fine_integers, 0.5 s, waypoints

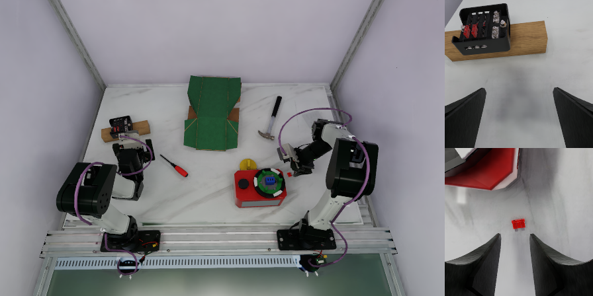R 257 -296 48, -11 54 -84, 99 15 -4, 37. L 353 330 77, 95 23 -22, 21 -97 -9, 84. Camera -184 -6 960, 51 -1 -86, -1 -100 0
25732,-29580,4792,-17362,-19893,-4777,3699,35252,32978,7714,-23026,-1634,-18196,8420

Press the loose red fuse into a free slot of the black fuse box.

26066,-29074,1802,-17146,-19931,-5174,3648,35258,32980,7724,-23023,-1636,-18199,8420
